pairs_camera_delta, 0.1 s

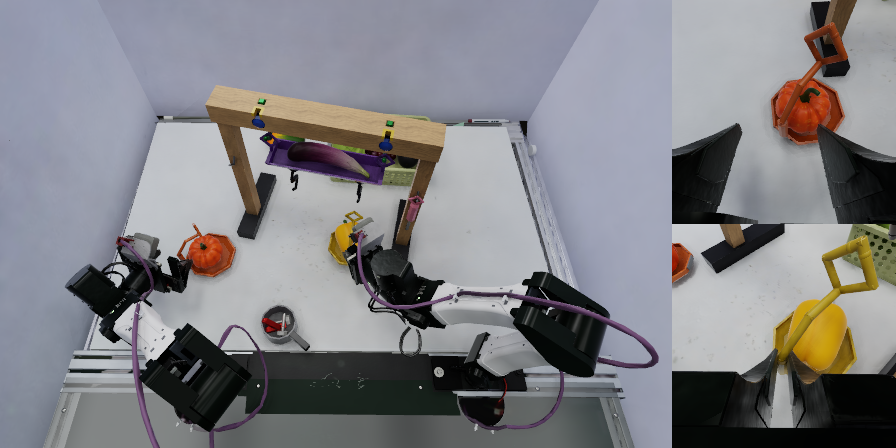R 27 67 938, -56 -52 65, 82 -48 32, 11. L -375 76 926, 27 -66 70, 96 26 -13, 80. Camera 944, 1 -51 -86

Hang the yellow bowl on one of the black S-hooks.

R: position x=+5 y=-18 z=-9 rotation rx=+2.6 ry=-1.6 rz=+0.5 grip=-11 | L: position x=+0 y=+0 z=+0 rotation rx=+0.1 ry=-0.1 rz=+0.1 grip=-1
